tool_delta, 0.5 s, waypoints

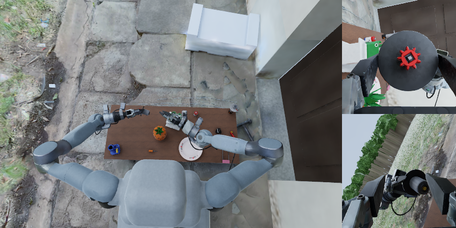R -57 1080 366, -85 1 53, 27 87 42, 54. L -184 1141 395, 96 12 27, 16 -98 -13, 69. Camera 1529, 0 95 31, 100 0 0

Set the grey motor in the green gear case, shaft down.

R500500500500500500501 L497537530478511476488
